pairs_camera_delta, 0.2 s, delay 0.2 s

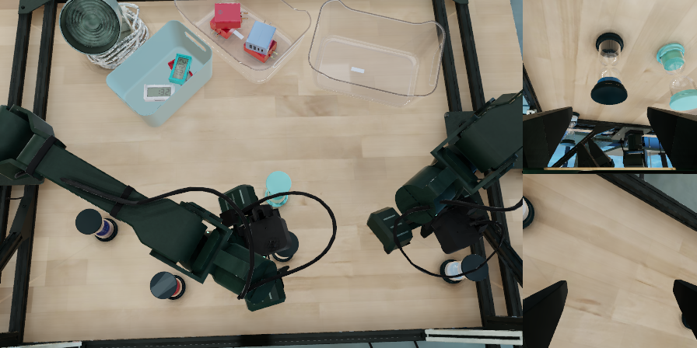R 247 111 785, -13 68 72, -87 27 -41, 79. L 23 117 771, 58 6 81, -28 -92 27, 79. Camera 909, 1 -27 -96

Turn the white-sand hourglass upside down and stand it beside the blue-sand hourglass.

R: position x=+72 y=+29 z=-10 rotation rx=+8.5 ry=+1.8 rz=-33.5 grip=+1 | L: grip=+1
